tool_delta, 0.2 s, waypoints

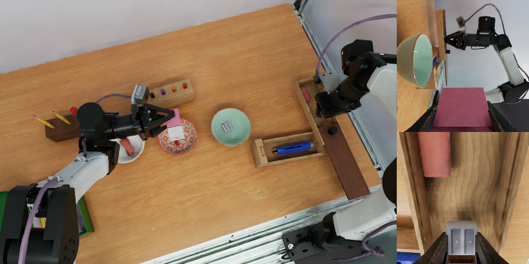R 368 693 285, 0 100 1, 96 -1 26, 23. L -69 611 237, 98 1 20, 0 -100 3, 36. Camera 759, 0 95 31, 100 0 0

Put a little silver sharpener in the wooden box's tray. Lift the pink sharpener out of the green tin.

R499499506501498500489 L500499500500500501490
